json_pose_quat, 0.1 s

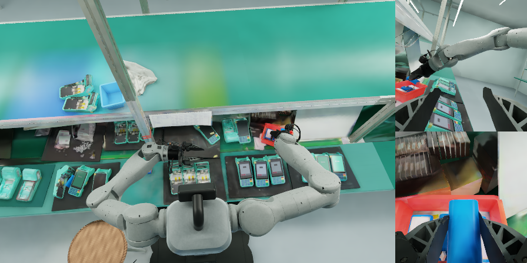R 502 -527 93, 62 -32 -71, -45 -89 0, 36. L 334 -37 255, -12 -99 11, -95 15 26, 58. Camera -132 -7 1327, 48 -2 -88, -7 -100 -2
{"right": {"position": [0.502, -0.527, 0.093], "rotation": [0.088, 0.900, -0.216, 0.368], "gripper": 0.036}, "left": {"position": [0.334, -0.037, 0.255], "rotation": [0.619, 0.506, -0.438, 0.412], "gripper": 0.058}}

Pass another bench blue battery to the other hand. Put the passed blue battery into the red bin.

{"right": {"gripper": 0.022}, "left": {"position": [0.341, 0.017, 0.196], "rotation": [0.522, 0.555, -0.520, 0.387]}}
